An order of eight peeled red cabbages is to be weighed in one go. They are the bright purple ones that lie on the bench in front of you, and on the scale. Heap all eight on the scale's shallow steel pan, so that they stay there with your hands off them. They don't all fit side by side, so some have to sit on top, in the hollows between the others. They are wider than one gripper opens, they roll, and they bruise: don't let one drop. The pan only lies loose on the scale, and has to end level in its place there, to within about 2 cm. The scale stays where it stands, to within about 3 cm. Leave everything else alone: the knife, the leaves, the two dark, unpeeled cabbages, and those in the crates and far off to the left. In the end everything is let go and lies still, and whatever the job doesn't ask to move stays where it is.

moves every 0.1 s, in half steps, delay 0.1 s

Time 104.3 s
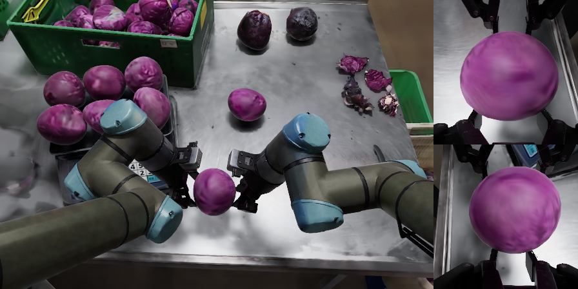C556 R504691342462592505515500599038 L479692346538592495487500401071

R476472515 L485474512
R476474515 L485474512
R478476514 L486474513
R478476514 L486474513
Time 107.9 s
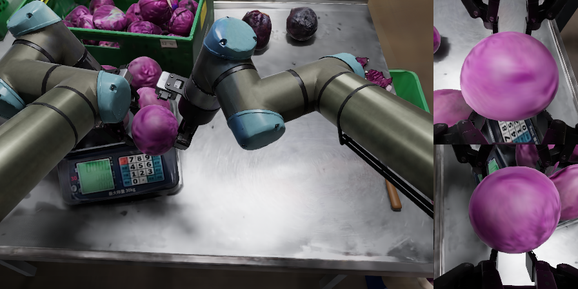C556 R471655362462592509523500597038 L447657368538592493480501402071

R470482515 L482484516
R470482517500502502500 L480486516498504498500
R468482516 L478486516
R470484517 L480486516
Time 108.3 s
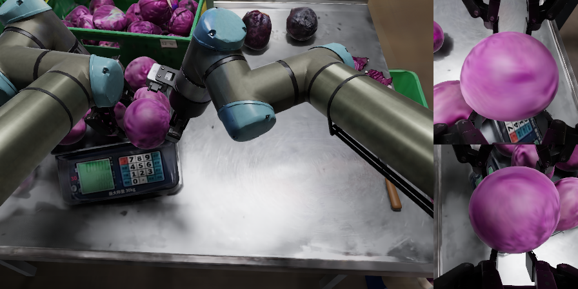C556 R467652365462592509524500597038 L442654371538592492479500402071

R470484517500502500500 L480486516500504500500
R470486515 L482486516
R470486515 L480488516
R470488517500502502500 L480490516
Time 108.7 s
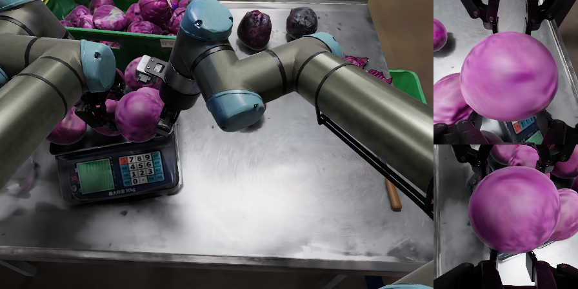C556 R463650368463592509525500597038 L438652374537592492477500403071

R468488516 L478490518498504498500
R468488516500504502500 L478490518
R468488518 L478490518
R468488518 L478490518
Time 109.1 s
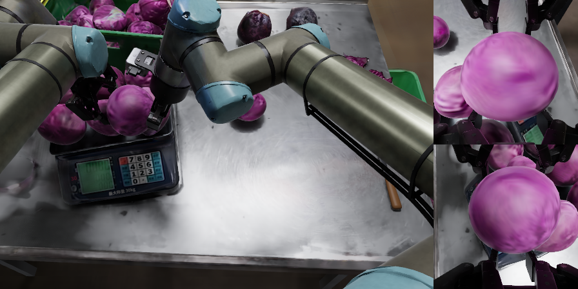C556 R458648371463592510527501596038 L433650377538592491476500403071

R468488518502502500500 L478490518500502500500
R470490515 L480492516
R470490515 L480492516500504500500
R468490516 L480492516
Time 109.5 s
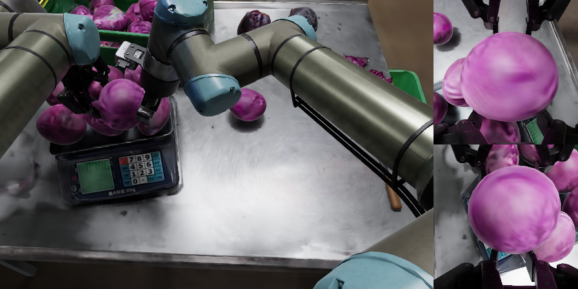C556 R453647374463592511528500596038 L429648381537592491475500403071

R468490516500502502500 L478492518
R468490516 L478492518498502498500
R468488516 L478492518
R466490518 L478492518500504498500
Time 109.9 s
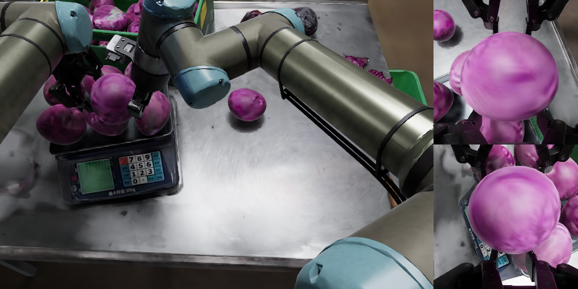C556 R448645377463592511529500596038 L424647384537592490474500404071

R468490516500502500500 L478492518
R468490516 L480492516
R470490517 L480492516
R468492516 L478494516498502500500
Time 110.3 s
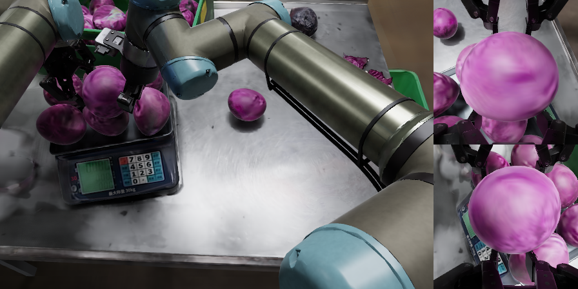C556 R444644380464592511530500595038 L419645387537592490473501404071

R466492518502502502500 L478494518
R466494516 L476494517
R466494518 L478494518498502498500
R466492518 L478494518
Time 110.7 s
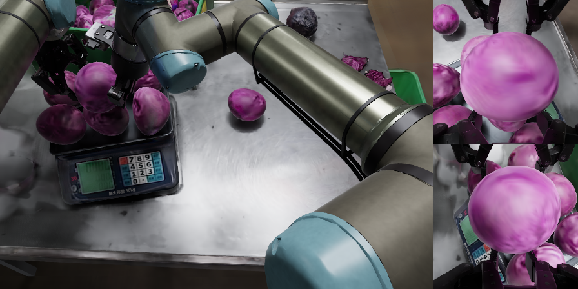C556 R438642383463592512531500595038 L414644391537592489472500404071

R468494516 L480496516
R468496516 L480498516
R468498516500502500500 L478500516500502500500
R466498516 L476500517
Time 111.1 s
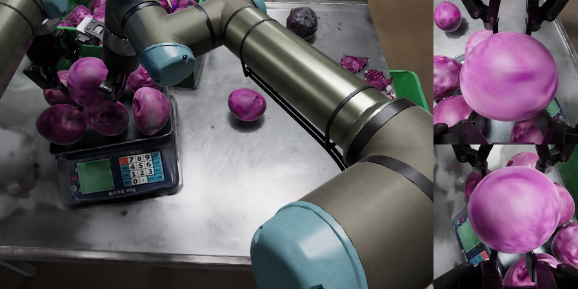C556 R434642386463592512531500595038 L410644394537592489471500404071

R466498516 L476500517
R466500518 L478502518
R466500518 L478502518
R466500516 L478502518
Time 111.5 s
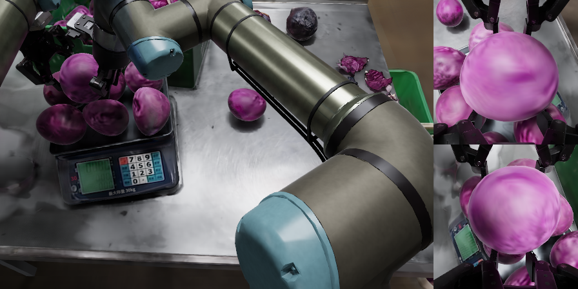C556 R429642389464592512532500595038 L405644397537592489471500404071

R468500516 L478502516
R468500516 L478502516
R468502516 L478504516
R466502516 L478504518
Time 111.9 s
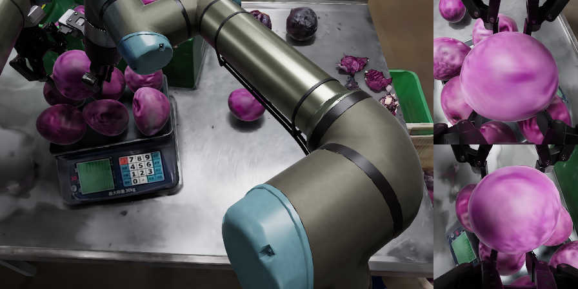C556 R424642392464592512532500595038 L400644400537592489471500404071

R466502516 L478504516
R468506514 L480508516
R470514515 L480514514
R479524510 L489524509
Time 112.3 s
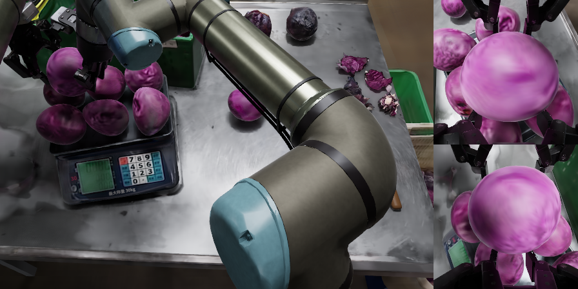C556 R420643395464592512532500595038 L396645403537592489471500404071

R483528504 L495530506
R490532501 L500534502
R490528501 L500530502
R490524501 L502526500
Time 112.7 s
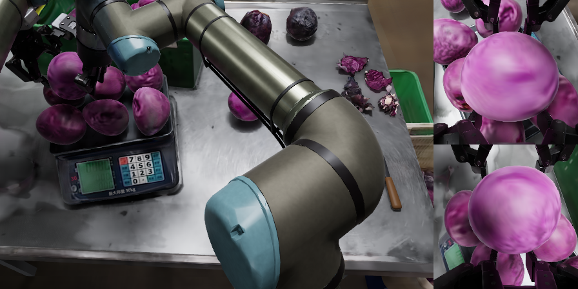C556 R418648396464592513532500595038 L394650404537592489471500404071

R492522499 L502524498
R492522499 L504524498
R494518499 L504520498
R494512499 L504514500
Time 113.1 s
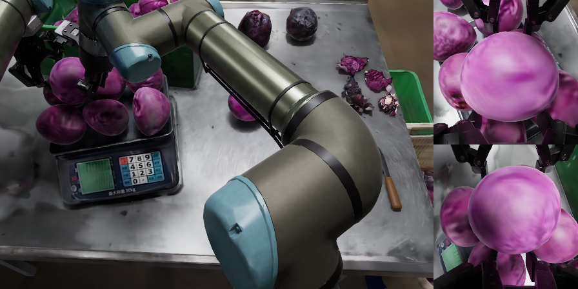C556 R418652396464592512532500595038 L394654404537592489471500404071

R494508499 L504510498
R498506500 L500508500
R500506500 L496506500
R504504498 L494504501
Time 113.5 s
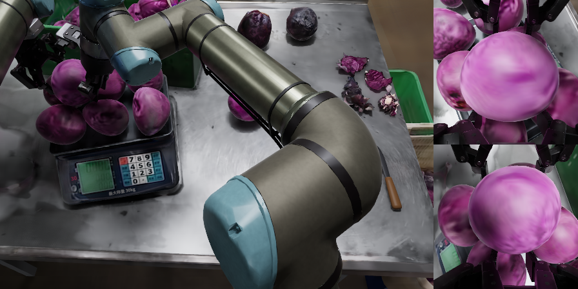C556 R418654396464592512532500595038 L394655404537592489471500404071

R506498499 L492498503
R513484495 L487488505
R515476494 L483480506
R519470492 L481476506
